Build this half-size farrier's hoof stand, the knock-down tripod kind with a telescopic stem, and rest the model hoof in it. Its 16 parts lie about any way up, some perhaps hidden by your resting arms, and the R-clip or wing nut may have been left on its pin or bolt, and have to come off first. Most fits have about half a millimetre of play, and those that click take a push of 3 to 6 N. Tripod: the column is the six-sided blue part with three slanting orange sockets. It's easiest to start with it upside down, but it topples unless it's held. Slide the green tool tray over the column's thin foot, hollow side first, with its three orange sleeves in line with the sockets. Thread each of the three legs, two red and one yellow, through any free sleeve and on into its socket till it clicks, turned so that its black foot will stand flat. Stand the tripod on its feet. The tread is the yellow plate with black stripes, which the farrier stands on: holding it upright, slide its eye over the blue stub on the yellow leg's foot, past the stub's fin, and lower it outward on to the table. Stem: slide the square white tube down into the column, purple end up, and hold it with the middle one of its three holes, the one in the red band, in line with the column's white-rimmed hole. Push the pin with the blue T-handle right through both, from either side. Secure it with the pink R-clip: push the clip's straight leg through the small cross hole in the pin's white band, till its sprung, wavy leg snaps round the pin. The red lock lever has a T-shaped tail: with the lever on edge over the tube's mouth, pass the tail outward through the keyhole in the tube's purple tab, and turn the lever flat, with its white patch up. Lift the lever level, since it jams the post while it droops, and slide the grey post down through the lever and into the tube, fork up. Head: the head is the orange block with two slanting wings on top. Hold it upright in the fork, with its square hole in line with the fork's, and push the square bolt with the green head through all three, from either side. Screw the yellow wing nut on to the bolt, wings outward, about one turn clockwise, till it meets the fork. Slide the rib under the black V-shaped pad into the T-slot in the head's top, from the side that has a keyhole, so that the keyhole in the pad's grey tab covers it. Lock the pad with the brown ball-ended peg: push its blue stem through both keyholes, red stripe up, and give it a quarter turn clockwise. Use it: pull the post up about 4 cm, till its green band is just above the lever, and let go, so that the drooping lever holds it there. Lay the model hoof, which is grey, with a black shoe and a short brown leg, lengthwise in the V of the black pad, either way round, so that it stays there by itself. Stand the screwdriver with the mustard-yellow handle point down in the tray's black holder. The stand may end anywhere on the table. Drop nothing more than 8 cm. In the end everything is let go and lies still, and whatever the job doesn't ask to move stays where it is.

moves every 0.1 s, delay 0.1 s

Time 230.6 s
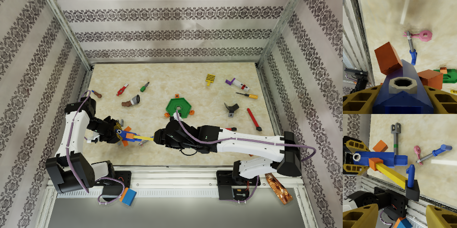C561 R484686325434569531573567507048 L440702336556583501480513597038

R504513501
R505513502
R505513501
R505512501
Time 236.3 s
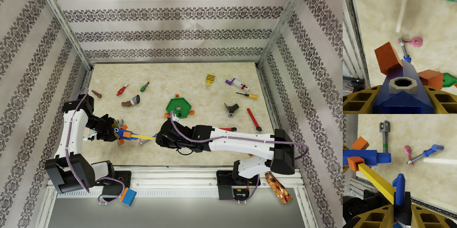C561 R485695326442576530580560505017 L436701338548587503479508597038

R523496498500502498490 L497495504501500502490
R513485500502501505490 L501494502500501500490
R509484501502501505490 L500494502
R506483501502501506490 L502493500500500498490
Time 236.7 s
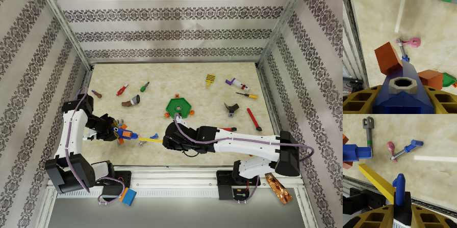C561 R491697325446579529583556504017 L436700338549587504479507597038

R503482501502500507490 L503492498499500498490
R502481500502500508490 L505492497498501497490
R501478500502499509490 L506492496498501497490
R500476499502499510490 L506491495498501496490
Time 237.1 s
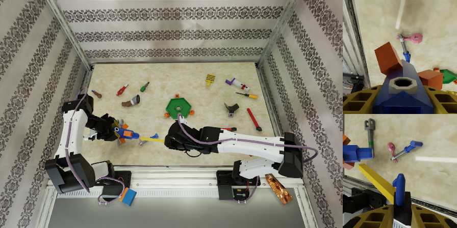C561 R493696325444578530582557504017 L437699338552585504479508597038

R499476499502499510490 L506491495498501496490
R499480498501499509490 L504492496498501498490
R499483499501499507490 L502494497
R499485499501499506490 L501495498
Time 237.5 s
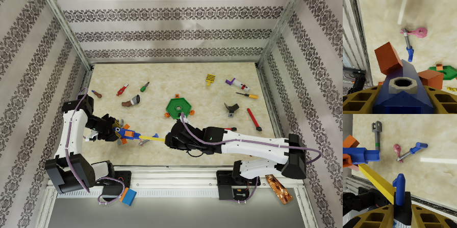C561 R493693325441575531579561505017 L439698337555583503479511597038

R499486499501499505490 L500495498
R499486499501499505490 L500495498
R499486499501499505490 L500495498
R499487500501499505490 L500496499
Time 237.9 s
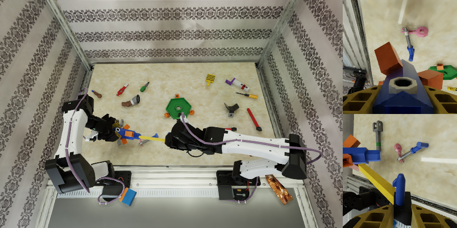C561 R493692324440574530579562505017 L439698337556583502479511597038

R499490500501500504490 L499497499
R498494501
R499498500
L498501500
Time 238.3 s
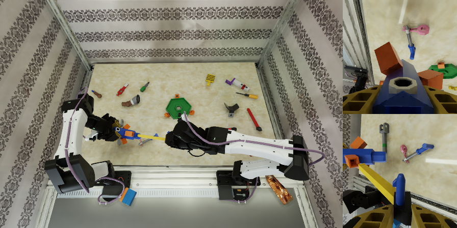C561 R493690324437571531576565506017 L440697337556583502480511597038

L498501500
L498501501
L498502501
L498502500
L498502500
L499501500
